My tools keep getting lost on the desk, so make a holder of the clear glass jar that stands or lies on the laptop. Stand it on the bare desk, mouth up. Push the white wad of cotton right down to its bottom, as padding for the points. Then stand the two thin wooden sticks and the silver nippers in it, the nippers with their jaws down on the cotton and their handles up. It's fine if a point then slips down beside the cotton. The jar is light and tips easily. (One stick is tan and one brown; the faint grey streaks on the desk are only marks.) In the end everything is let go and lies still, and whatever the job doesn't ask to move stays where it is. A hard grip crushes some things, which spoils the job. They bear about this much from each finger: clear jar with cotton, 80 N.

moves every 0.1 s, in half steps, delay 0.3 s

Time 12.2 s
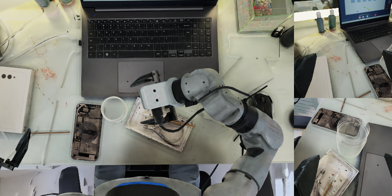C584 R500695264426565482475499597081e566678245 L432675256537527589593496463083e430693196

R566512494508500471492
R574514494507500467492
R566514496508502471496e530454471
R566516492506500471500e527452467
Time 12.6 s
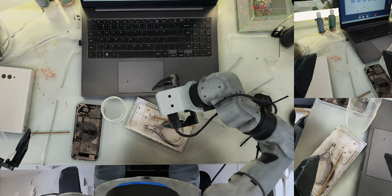C584 R510696262437576483475500597079e572671242 L432675256537527589593496463083e430693196

R571516490505500469500
R561514491504500474500
R565516490506500471500
R576518493507502467500
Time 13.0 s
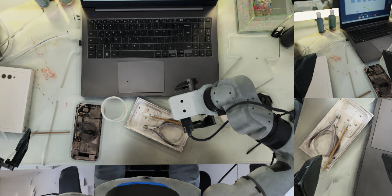C584 R524698262453587489476499597074e577664237 L432675256537527589593496463083e430693196

R570516496505502469500
R566514496505500469500e507462467
R568514496505502469500e507460467
R570516494506502471500
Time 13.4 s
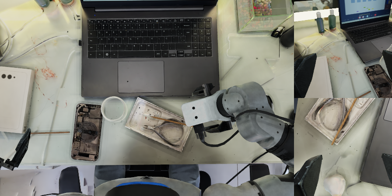C584 R536700260471595493475500597074e580657230 L432675256537527589593496463083e430693196

R544514494503502484500
R538510497503502486500
R536508499503502486500
R538510499503504484500
